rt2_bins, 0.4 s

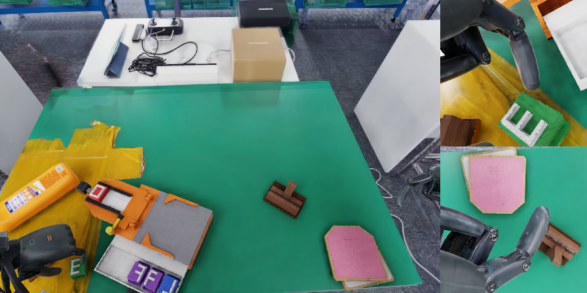R 291 -343 354, -47 53 -70, 88 31 -35, 62, tips 90 120 71, 58 148 148, 33 95 74, 11 104 76, -11 113 68. L 292 338 52, -12 -8 -99, -36 93 -3, 45, tips 52 -122 98, 3 -143 151, -10 -96 73, -31 -98 75, -50 -97 68. Camera 153 -23 734, 59 -2 -81, -2 -100 1

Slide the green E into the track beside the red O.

0 128 128 128 128 128 128 105 128 128 128 128 128 128 128 128 128 128 128 128 128 128 128 128 129 128 127 128 113 123 128 128 128 128 127 128 128 128 128 128 128 128 128 128 128
